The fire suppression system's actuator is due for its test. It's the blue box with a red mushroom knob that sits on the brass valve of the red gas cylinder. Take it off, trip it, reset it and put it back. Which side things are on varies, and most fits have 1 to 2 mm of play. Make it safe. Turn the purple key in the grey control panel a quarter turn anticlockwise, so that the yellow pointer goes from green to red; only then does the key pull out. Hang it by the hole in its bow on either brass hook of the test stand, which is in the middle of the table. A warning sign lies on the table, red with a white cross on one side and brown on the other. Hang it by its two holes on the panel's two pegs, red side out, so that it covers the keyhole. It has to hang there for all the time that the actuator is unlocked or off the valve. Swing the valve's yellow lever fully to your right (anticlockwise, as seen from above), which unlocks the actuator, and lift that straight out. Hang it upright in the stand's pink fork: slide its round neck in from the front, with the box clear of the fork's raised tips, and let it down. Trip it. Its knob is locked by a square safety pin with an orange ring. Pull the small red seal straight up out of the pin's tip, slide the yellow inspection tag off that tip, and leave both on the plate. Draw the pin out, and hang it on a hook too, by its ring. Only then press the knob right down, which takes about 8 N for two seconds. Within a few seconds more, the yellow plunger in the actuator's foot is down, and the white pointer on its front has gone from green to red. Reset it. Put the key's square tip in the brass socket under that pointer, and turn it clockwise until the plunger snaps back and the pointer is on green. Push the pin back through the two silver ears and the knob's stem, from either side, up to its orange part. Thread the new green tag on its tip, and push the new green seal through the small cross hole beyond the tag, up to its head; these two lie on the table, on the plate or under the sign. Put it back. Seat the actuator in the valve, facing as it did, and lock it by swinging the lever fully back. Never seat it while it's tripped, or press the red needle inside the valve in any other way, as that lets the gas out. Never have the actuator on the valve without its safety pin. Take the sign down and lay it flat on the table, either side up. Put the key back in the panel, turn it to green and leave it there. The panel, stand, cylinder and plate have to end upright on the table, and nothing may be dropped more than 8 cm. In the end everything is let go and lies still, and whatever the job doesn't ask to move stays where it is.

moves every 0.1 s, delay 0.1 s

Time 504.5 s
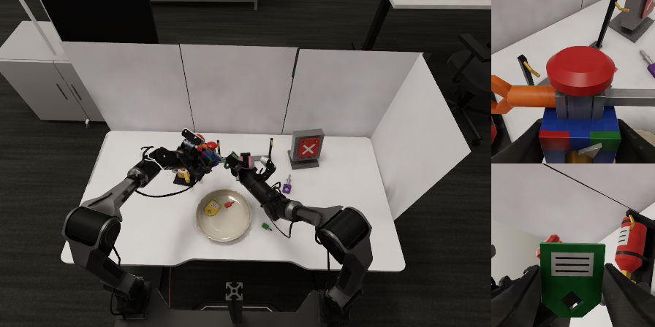C556 R489695389439508578535592518045 L469703395555568549573489432048

R498489502503501502500
R498489502503500501500
R499491502
R499494502
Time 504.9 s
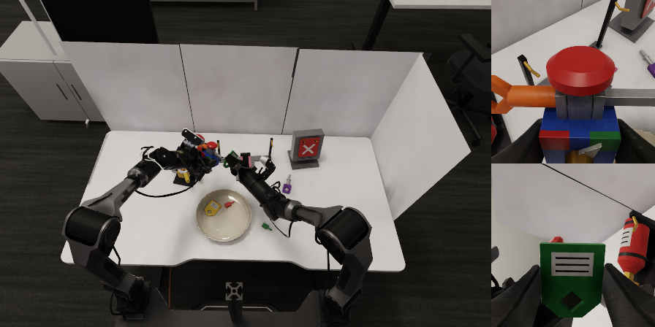C556 R488694389439506579534592519045 L469703395555568549573489432048

R500496501
R500497500
hold
hold
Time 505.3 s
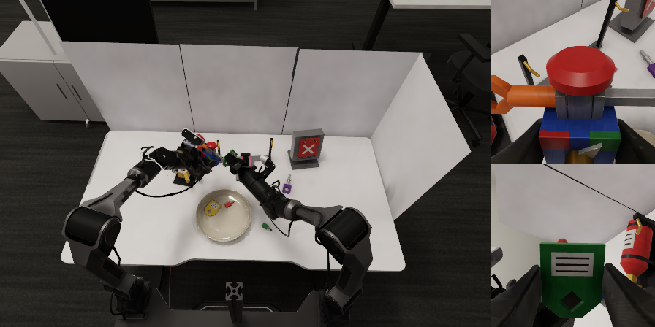C556 R488693389439505579534592520045 L469703395555568549573489432048

R499499501
R498498503501501499500
R497498504
R497500505501502498500
R498503504
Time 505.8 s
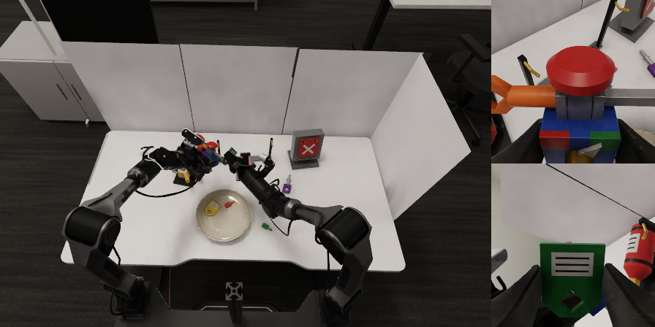C556 R488691390439503579534591523045 L469703395555568549573489432048

R499506502
R499507501
R499508500
R499507500
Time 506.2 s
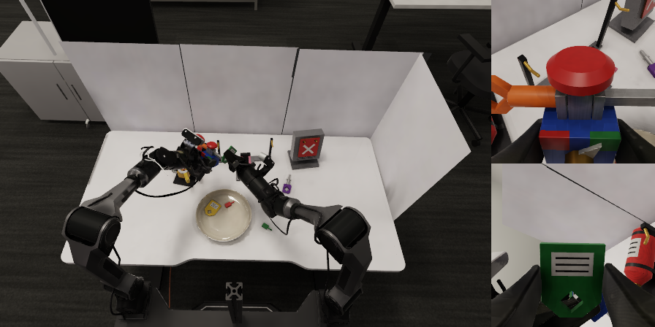C556 R487690391440503580535591524045 L469703395555568549573489432048

R499507500
R500506500
R500505500
R500502500
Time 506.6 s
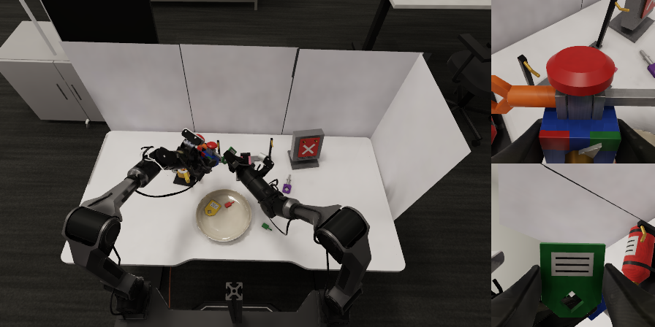C556 R487691391440504580536591522045 L469703395555568549573489432048

hold
hold
hold
hold
